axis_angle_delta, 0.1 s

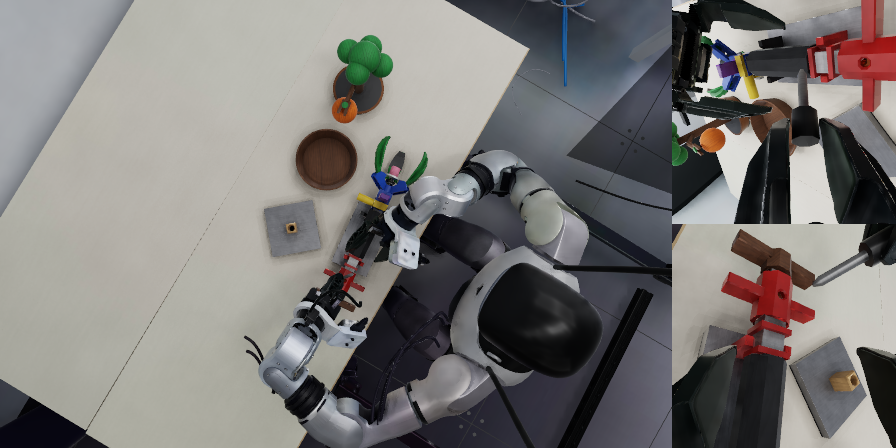R 234 51 127, 17 79 -58, 83 21 52, 68. L 252 123 166, -1 -65 -76, 6 76 -65, 13. Camera 293 65 1083, 2 -3 -100, -83 -56 0

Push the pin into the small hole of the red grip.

right position: 0.0 0.0 0.0; rotation: -0.48 0.88 -0.04 0.1; gripper: 7.0
left position: -0.4 -0.8 0.7; rotation: 0.43 -0.73 -0.53 12.9; gripper: 0.0
